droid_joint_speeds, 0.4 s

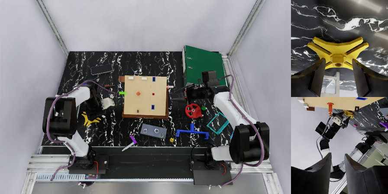R joints 7 78 54 -33 -49 83, 276 -117 210, 27 79 -56, -77 -18 -62, 24. L joints -3 97 54 -47 0 66, 259 328 26, 0 0 -100, -93 -37 0, 51. Camera -178 10 968, 51 1 -86, 0 -100 -1

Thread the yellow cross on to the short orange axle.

[0.00, 0.00, 0.00, 0.00, 0.00, 0.00, 0.72, 0.00, 0.00, 0.00, 0.00, 0.00, 0.00, 0.39]
